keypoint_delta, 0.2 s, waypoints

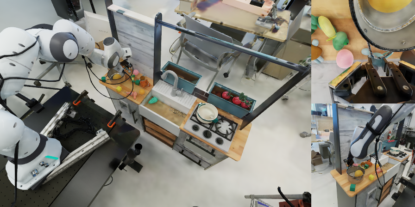R -217 889 886, 17 94 30, -85 -2 53, 25. Camera 926, 0 85 53, 100 0 0

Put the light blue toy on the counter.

R505509502479499513522500487
